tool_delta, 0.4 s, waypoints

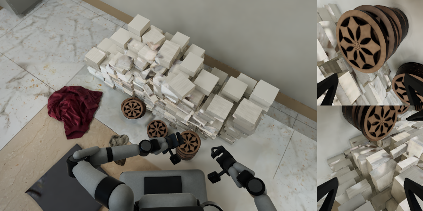R 299 1000 190, -18 82 54, -65 -52 56, 88. L 110 1132 283, 52 82 22, -76 57 -32, 89. Camera 1382, 1 91 41, 100 -1 0

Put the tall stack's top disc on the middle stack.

R500500500500500500501 L506498513499501501501
